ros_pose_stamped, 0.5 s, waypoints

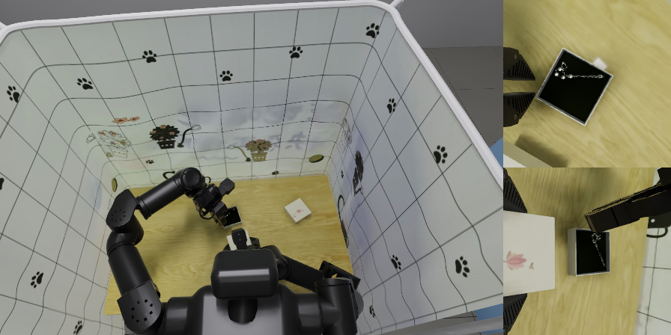R 323 15 60, 62 17 -77, 27 -96 0, 89. L 421 98 70, 2 -3 -100, -71 -70 1, 15. Camera -106 -13 1285, 55 -3 -84, -4 -100 0
right_pose: {position: {x: 0.3234, y: 0.0149, z: 0.0604}, orientation: {x: -0.932, y: -0.126, z: -0.338, w: 0.046}}
right_gripper: {position: 0.0887}
left_pose: {position: {x: 0.4207, y: 0.0980, z: 0.0699}, orientation: {x: 0.923, y: -0.384, z: 0.014, w: 0.011}}
left_gripper: {position: 0.0147}

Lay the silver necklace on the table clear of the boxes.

right_pose: {position: {x: 0.3228, y: 0.0149, z: 0.0606}, orientation: {x: -0.931, y: -0.126, z: -0.338, w: 0.047}}
right_gripper: {position: 0.0803}
left_pose: {position: {x: 0.4755, y: 0.0613, z: 0.0417}, orientation: {x: 0.923, y: -0.386, z: 0.005, w: 0.000}}
left_gripper: {position: 0.0139}
